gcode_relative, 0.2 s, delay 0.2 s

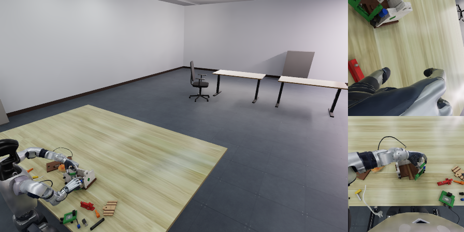R 241 -250 215, 72 29 -62, 69 -20 70, 46, tips -1 66 137, 0 126 134, -11 81 87, -26 81 86, -39 85 77. L 290 -58 169, -48 -51 -71, 72 -69 0, 37, tips 1 73 135, 0 125 135, 12 82 88, 27 82 88, 40 85 79. Camera -206 -1270 1109, 76 50 -41, 55 -84 0

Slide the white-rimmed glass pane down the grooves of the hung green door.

T1 G91 G1 X0.0 Y0.0 Z0.0 A0.0 B0.0 C0.0 S43.6
T2 G91 G1 X-2.8 Y0.1 Z-0.4 A-0.9 B-0.8 C1.4 S0.0
